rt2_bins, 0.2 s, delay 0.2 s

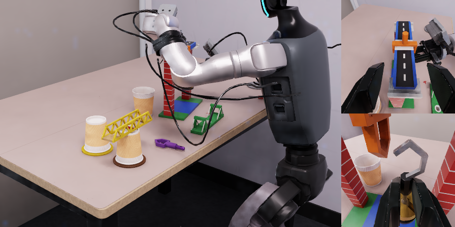R 350 -51 122, 87 47 -17, 48 -88 -2, 13. L 332 45 237, 24 -87 -42, -96 -27 2, 56. Camera -489 1169 564, 55 -75 -37, -80 -60 1

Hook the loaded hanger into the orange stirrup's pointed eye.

0 127 128 127 129 128 129 255 128 128 128 128 128 128 78
